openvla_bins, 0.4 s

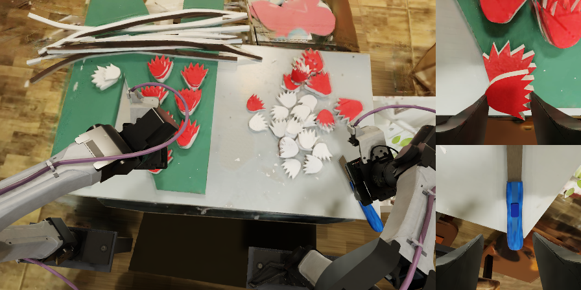R 356 107 761, -5 12 99, 93 -37 9, 56. L -158 28 779, 4 -13 99, 100 2 -3, 46. Camera 840, 0 -28 -96

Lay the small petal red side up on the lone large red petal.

128 128 128 128 127 129 166 127 131 138 130 123 129 116
